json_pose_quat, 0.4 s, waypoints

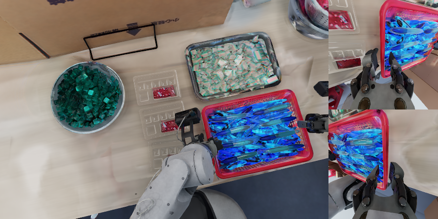R 282 -411 77, 27 40 -88, -3 -91 -42, 28. L 291 -116 78, 26 -42 -87, -1 -90 43, 28. Camera 237 39 926, 21 -5 -98, -22 -98 0
{"right": {"position": [0.282, -0.411, 0.077], "rotation": [0.214, -0.968, 0.041, -0.128], "gripper": 0.028}, "left": {"position": [0.291, -0.116, 0.078], "rotation": [0.218, 0.967, 0.022, 0.127], "gripper": 0.028}}

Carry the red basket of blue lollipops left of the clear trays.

{"right": {"position": [0.285, -0.410, 0.073], "rotation": [0.213, -0.967, 0.041, -0.131], "gripper": 0.000}, "left": {"position": [0.293, -0.116, 0.074], "rotation": [0.216, 0.968, 0.020, 0.129], "gripper": 0.000}}
